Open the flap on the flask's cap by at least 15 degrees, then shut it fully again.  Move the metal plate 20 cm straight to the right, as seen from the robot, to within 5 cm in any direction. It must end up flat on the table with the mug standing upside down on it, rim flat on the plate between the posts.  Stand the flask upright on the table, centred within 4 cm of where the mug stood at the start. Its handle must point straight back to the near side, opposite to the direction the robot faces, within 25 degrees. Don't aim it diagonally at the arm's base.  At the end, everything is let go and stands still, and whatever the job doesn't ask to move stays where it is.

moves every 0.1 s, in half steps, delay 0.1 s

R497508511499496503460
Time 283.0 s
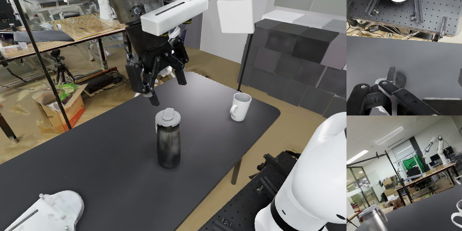C539 R498564346531594489436512425088e581493298

R496516521501490506460
R491536547501480513460
R491554571501470518460
R489578599503458524460
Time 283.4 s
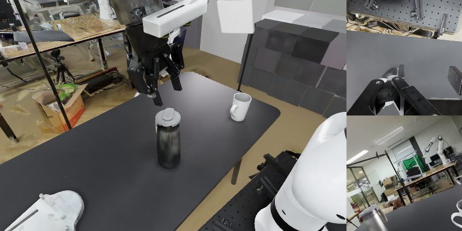C539 R496566349528596490439510422060e581493298

R489594618504448530460
R489600625503444533460
R490600624503442533466
R493586609505448527476
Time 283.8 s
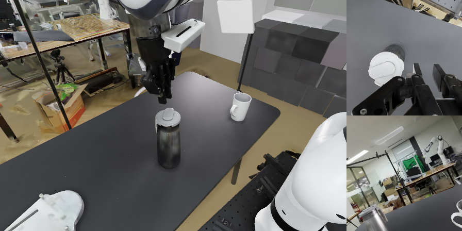C539 R493579366514599496458502409019e581493301

R492574593505454525486
R493552567506466518500
R494534545505474513500
R496516525504484507500
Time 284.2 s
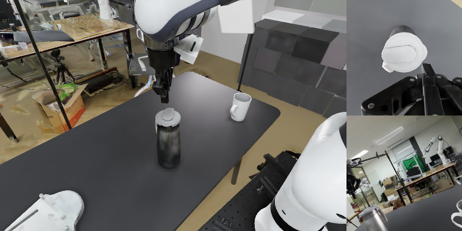C539 R492590379503600498477499403000e579492306

R497506514503490505500
R498502508503494505500
R499500505503494505500
R499500505502496503500
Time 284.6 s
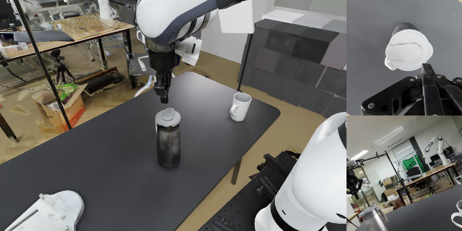C539 R492591381502600499481499402000e578492307

R500500504
hold
hold
hold
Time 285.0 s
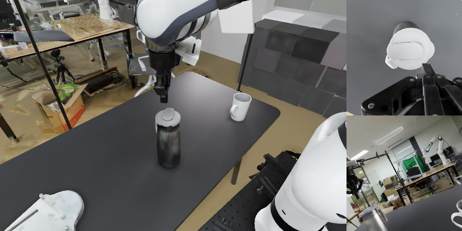C539 R492592382501600500482500402000e578492307

hold
hold
hold
hold
hold
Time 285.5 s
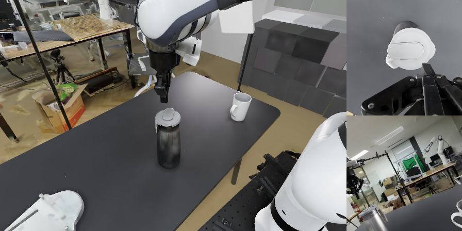C539 R492592382500600500482500402000e578492307

hold
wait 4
R502512499500498500500
R503524498500496500500
R506548499500490500500
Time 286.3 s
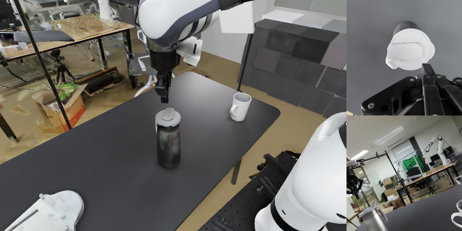C539 R492592382500600500483500402000e579492306

R510568497500488500500
R509572499500488500500
R507570500500490500500
R502556503500492500500
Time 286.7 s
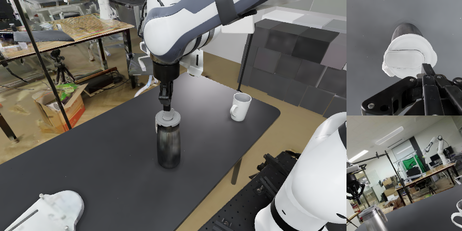C539 R494600381500600500488500401000e578492307

R499544505
R496536505
R494534506
R494532506
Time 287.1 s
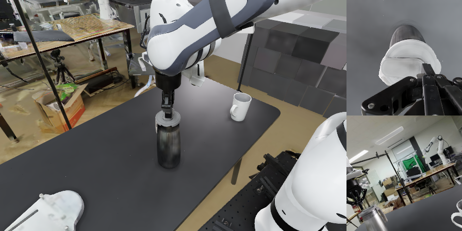C539 R495606380500600500490500401000e577492308

R494530506
R494522506
R494516506
R494510506
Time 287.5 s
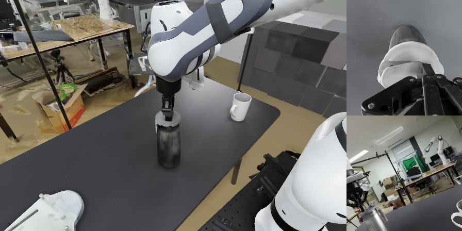C539 R495609380499600500490500401000e576492309

R494510506
R494510506
R493510504
R495510503
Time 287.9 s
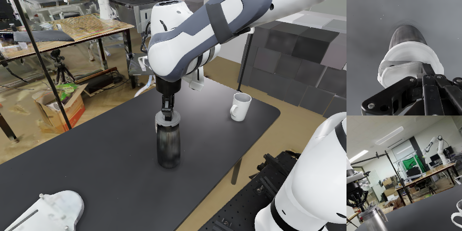C539 R495609381499600501490501400000e576492309

R495510503
R495510503
R497510502
R497510502
R497510502
R497510502
R497510502
R497510502
R497510502
R498490504
R498472504
R499452517
R500432528
R504434549
R508442565
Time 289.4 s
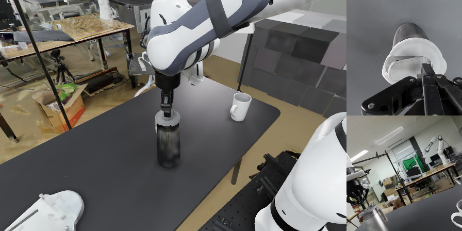C539 R494606384498600501491501400000e576492310

R511472558
R511500547499500494500
R508518525498500492500
R505526513499498494500
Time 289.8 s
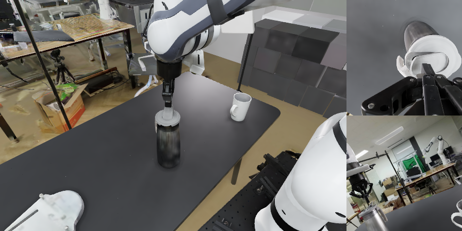C539 R495603391497600500490500400000e575492312

R502522511
R502520511
R502516508
R504514507
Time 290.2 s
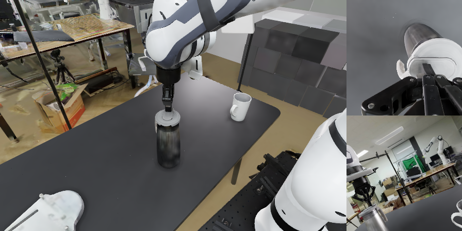C539 R494608392499600499491499400000e572492315

R507510503
R508510502
R508510502
R510510501
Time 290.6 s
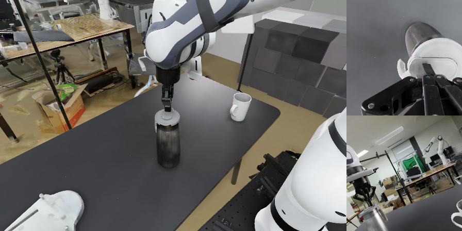C539 R494608392498600500491499400000e571493316

R510510501
R509510499
R509510499
R509510499
R509510499
R509510499
R509510499
R509510499
R509510499
R506490499
R504472500
R491450493500502496539
R480430486500502496539
R449430470500506496536
R424438454501512497527
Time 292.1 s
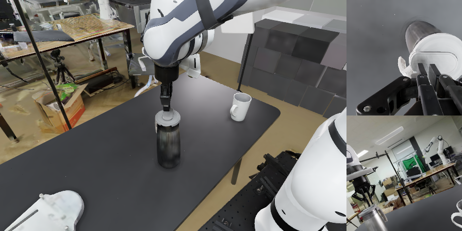C539 R492606392499600500492499400018e571493315

R393456433501518497517
R369472420500520496508
R351490414497522495500
R343502416497524495500
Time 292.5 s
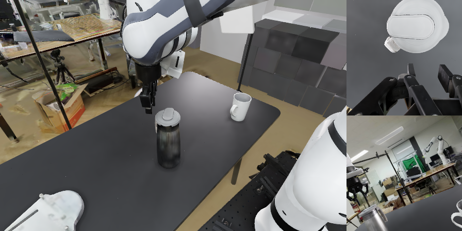C539 R477601383498600502487501401040e567493315

R341516420495526496500
R341522425497526495500
R340530430498526497500
R338534436500524496500
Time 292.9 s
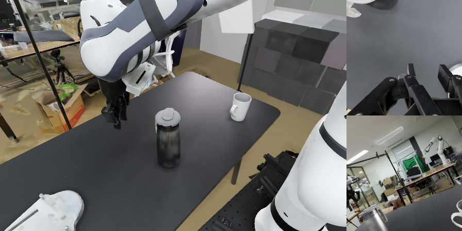C539 R455606369499600500477499403040e555496321

R337538437501524497500
R334540436502524496500
R334540436503526498500
R333540434503526498500
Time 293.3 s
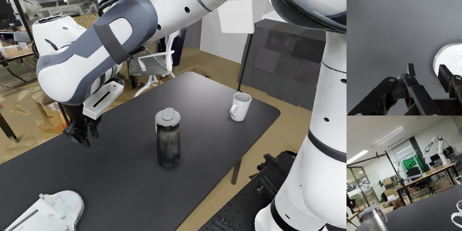C539 R433614357499600499469499405040e539503326

R333540434502526499500
R333538434501526497500
R339536437501524495500
R343534440501524495500
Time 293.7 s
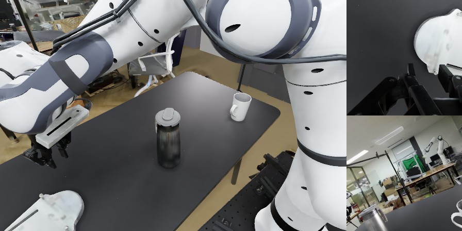C539 R410623345498600499460498408040e522516329

R361526450504522495500
R379520460504520495500
R410506477504518495500
R433494489505516497500
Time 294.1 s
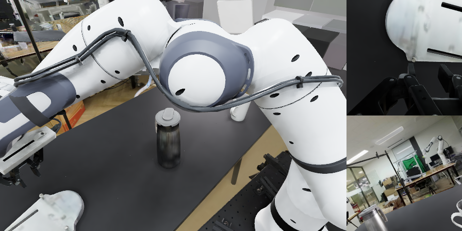C539 R391632335499600498454498411040e508533327

R459482501505512497500
R476472507505510497500
R489468509505508497500
R495466508505508497500
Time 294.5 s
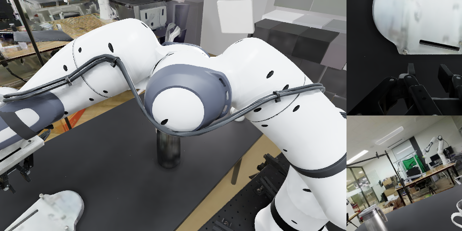C539 R385634334498600498452497413040e503542326

R499468505504508495500
R502468503504508495500
R501474502504506495500
R503484501502504496500
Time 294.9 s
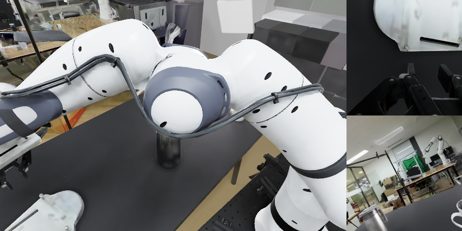C539 R384631335499600499450499414040e502542325

R503496501
R503504501
R501506502
R501504502
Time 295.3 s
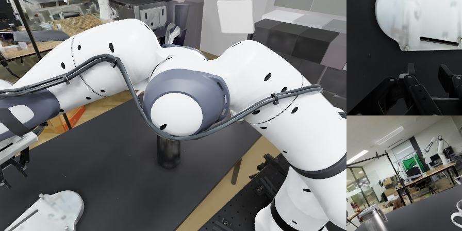C539 R384630335500600500448500414040e502543325

hold
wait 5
R505510501
R506522506
R510550513
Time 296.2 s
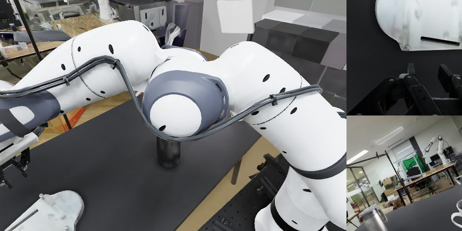C539 R384630335501600500448500414040e502544325

R512576521
R513606525
R512626528
R511622522
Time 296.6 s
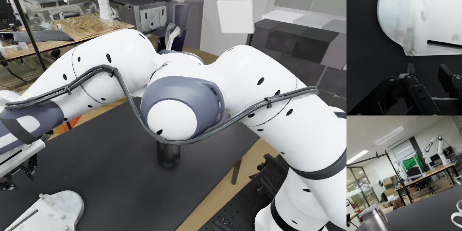C539 R386640337502600500447501415040e501547326

R507610516
R503586510499496505500
R499566505499496505500
R498546504499496505500
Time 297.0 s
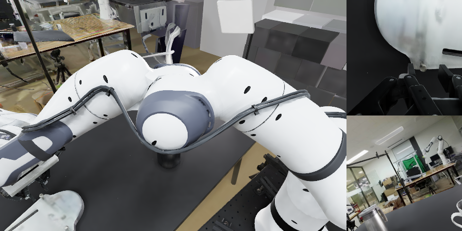C539 R387657339503600500447502415040e499553327

R498534504500496504500
R496522505500496504500
R493512504500496504500
R493506504499496505500
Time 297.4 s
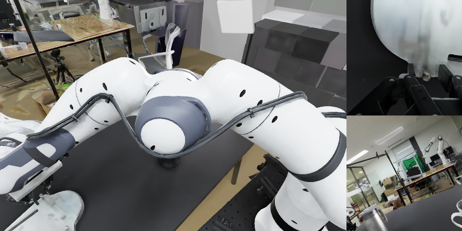C539 R388662339503600500447502415040e499555328

R491504505499496505500
R491504505499496505500
R493504504499496505500
R495504503
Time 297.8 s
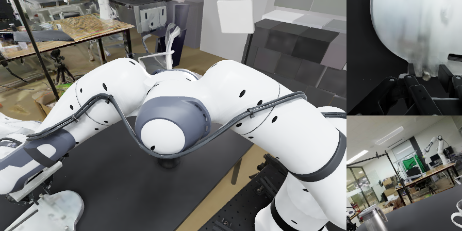C539 R387662339502600500448501415040e499555328

R499506503
R503504501
R504502500
R505500497
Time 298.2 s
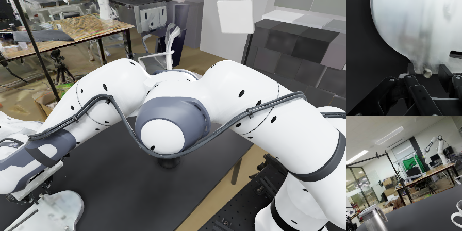C539 R387663340500600500449500414040e499556328

R504498495
R504498495
R502496496
R502494496
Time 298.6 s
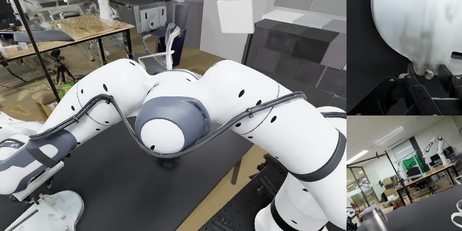C539 R387663340500600500449500414040e499556328

R502494496
R502494496
R503496498
R502496499500502500461
R502496499500502500461
R502498499500502500464
R502500499500502500474
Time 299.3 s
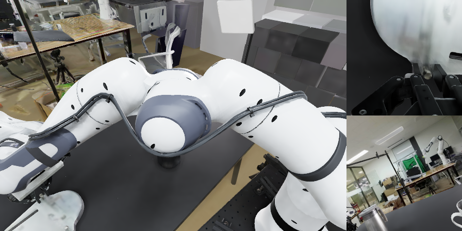C539 R387663340500600500449500414021e499555328

R500500500500502500484
R500500500500502500487
R500486500500502500487
R500470500500502500487
R500464500
R500458500
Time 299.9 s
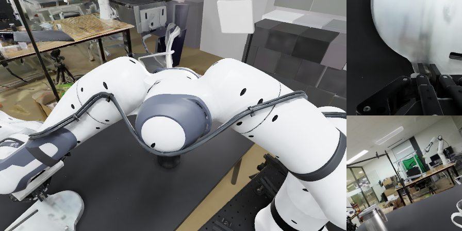C539 R387662340500600500449500414013e499555328

R499458498
R497460499
R505468504500504500490
R511478507500508500490
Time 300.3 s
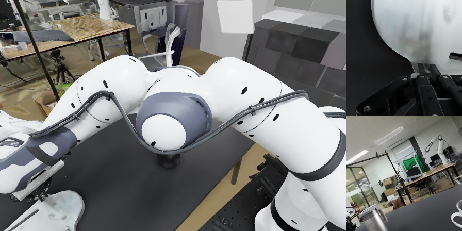C539 R388662340501600500449500414013e499554328

R525476515500514500490
R536474521501520502490
R549474527503524501490
R558474531502528499490
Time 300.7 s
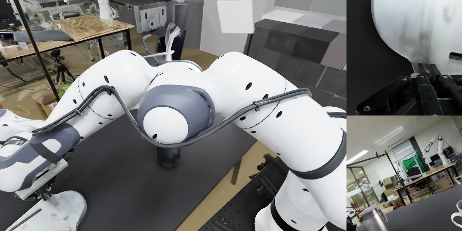C539 R391662341500600499444499417013e500550329

R564474534502528499490
R567474535503528498490
R568474536503528498490
R567474535503528498490
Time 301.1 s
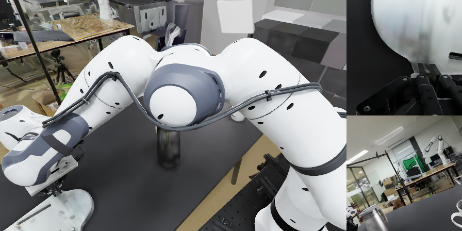C539 R399662345500600499433499425013e504542331

R565474536503528498490
R564474534503528501490
R563476535503528501490
R563476535503528501490
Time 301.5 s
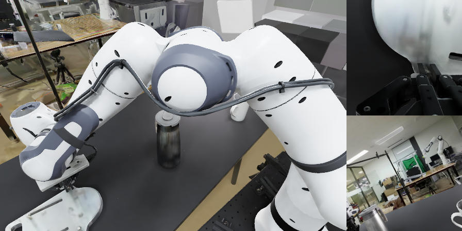C539 R408662349500600499424499435013e508535332

R561476536503528501490
R560476534503528498490
R558476535503528498490
R557476533503528501490
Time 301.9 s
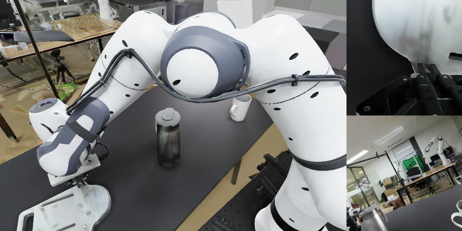C539 R417662353501600499416500446013e511529333

R555476534503528501490
R555476534503528501490
R554476536503528501490
R552476537503528501490
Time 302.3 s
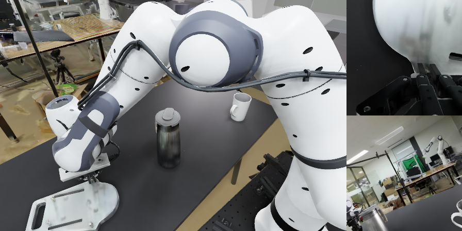C539 R426662357501600499409500459013e515525333

R552476537503528501490
R549476536503526501490
R549476536503526501490
R547476535504526502490
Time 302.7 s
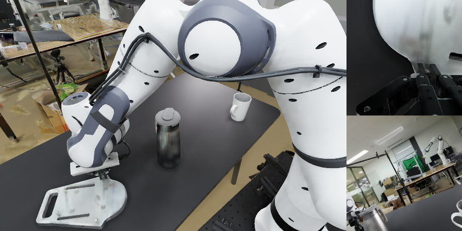C539 R435662361501600499404501471013e519521333

R541478534504522502490
R536480532502518503490
R529482529501512502490
R524486528501508502490
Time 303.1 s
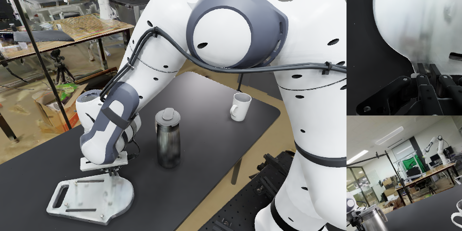C539 R443662364501600499402501482013e522518333

R518488526
R513492525
R505492520
R499492517
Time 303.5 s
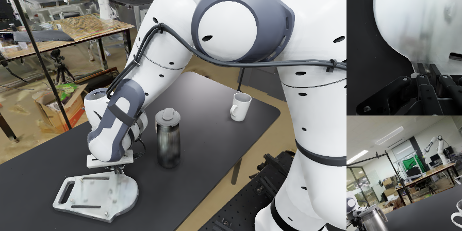C539 R447662366501600499401500485013e524516334

R495492515
R493492516
R493492516
R493492516
R492492514
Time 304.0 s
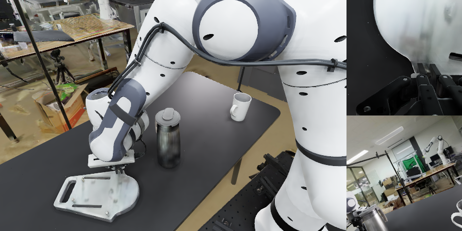C539 R447662366500600499401500485013e524516334

R491492512
R489492509
R488492503
R487492501
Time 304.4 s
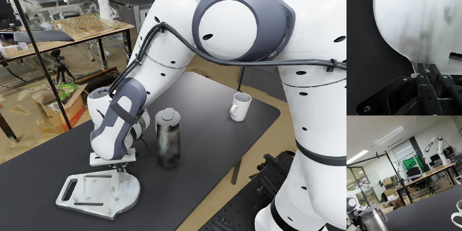C539 R448662368501600499401501485013e524516334

R486492499
R486492499
R487492498
R489494497
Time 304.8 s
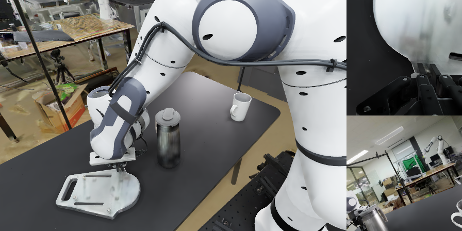C539 R448661369501600500401501484013e524516334

R491496496
R494498494
R496500493
R499502494
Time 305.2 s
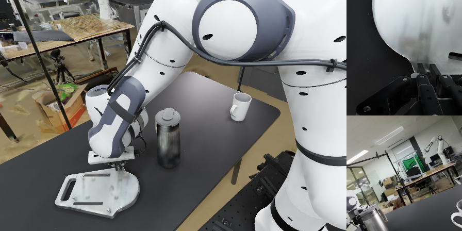C539 R446661369500600500401500484013e524516334

R499502494
R499502494
R499502494
R499502494
R499502494
R500502496
R500502496
R501502497
R502502499
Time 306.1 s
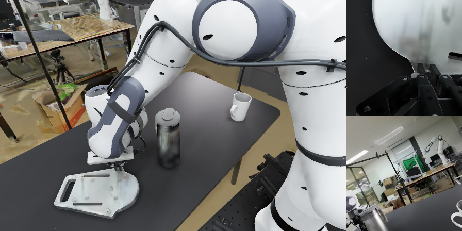C539 R446661368500600500401500484013e524516334

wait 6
R503506501
R503510501
R502512499
R503512501
R501510502500498500527
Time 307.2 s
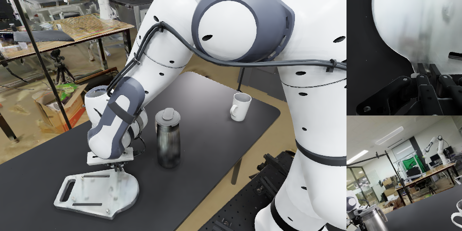C539 R446661368500600499401500485013e524516334

R501508502501498502527
R499506503501498502526
R505508501500498500517
R509496504502500499507
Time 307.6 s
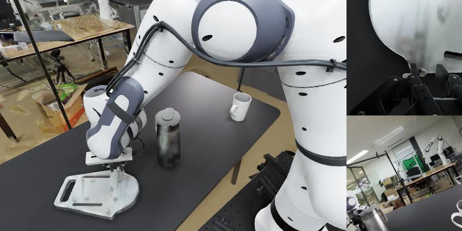C539 R445661368500600499401500485036e524516334

R511480503
R518444499499500498540
R526410494497502499540
R567384476493510497540
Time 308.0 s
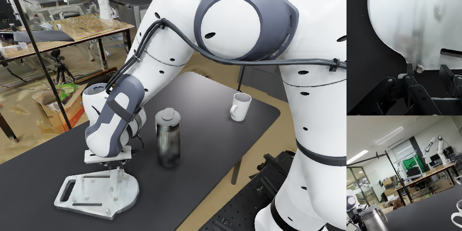C539 R444657368499600500401499485047e526514333

R605370458489514497535
R646368444486520497526
R671370435485522498516
R683376433486524497507
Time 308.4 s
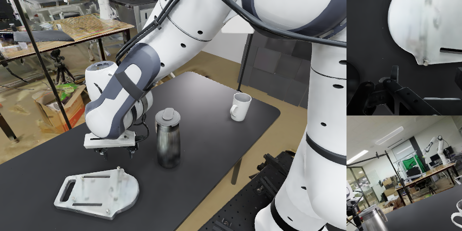C539 R453639364499600495400498492084e540503327

R688378432486522497500
R689384441492520498500
R685388451496520498500
R689400474500518496500
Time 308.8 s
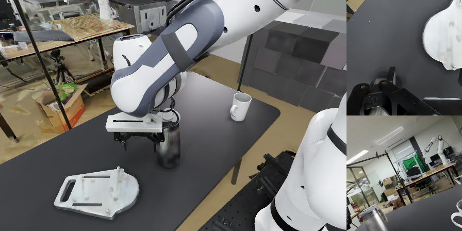C539 R476621356500599489400500503088e565494315

R693408492502518492500
R697428527506518487500
R698444555509518483500
R690468585510520482500
